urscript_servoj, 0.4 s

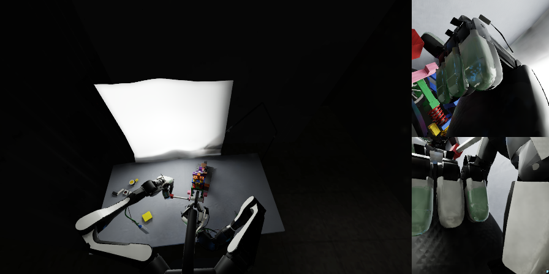R joints -60 -94 31 30 72 136, 274 6 136, 75 -13 -65, -21 -98 -5, 15, tips 44 90 63, 48 53 71, 19 76 -1, 32 72 -13, 47 73 -29. L joints 15 -43 46 20 38 22, 339 175 124, -44 -39 -81, 89 -13 -43, 18, tips 15 -93 65, 20 -51 71, 9 -76 -4, 27 -74 -14, 44 -77 -30. Camera -43 -41 1200, 63 -2 -78, -2 -100 1
servoj([-1.0512, -1.6465, 0.5370, 0.5309, 1.2572, 2.3801]) # right
rq_move(215) # right
set_thumb([0.044, 0.090, 0.063]) # right
set_index([0.048, 0.053, 0.071]) # right
set_middle([0.019, 0.076, -0.001]) # right
set_ring([0.032, 0.072, -0.013]) # right
set_little([0.047, 0.073, -0.029]) # right
servoj([0.2577, -0.7592, 0.7967, 0.3533, 0.6591, 0.3817]) # left
rq_move(205) # left
set_thumb([0.015, -0.093, 0.065]) # left
set_index([0.020, -0.051, 0.071]) # left
set_middle([0.009, -0.076, -0.004]) # left
set_ring([0.027, -0.074, -0.014]) # left
set_little([0.044, -0.077, -0.030]) # left

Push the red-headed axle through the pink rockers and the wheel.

servoj([-1.0661, -1.6463, 0.5391, 0.5264, 1.2548, 2.3822]) # right
rq_move(255) # right
servoj([0.2541, -0.7380, 0.8192, 0.2746, 0.6448, 0.4564]) # left
rq_move(255) # left
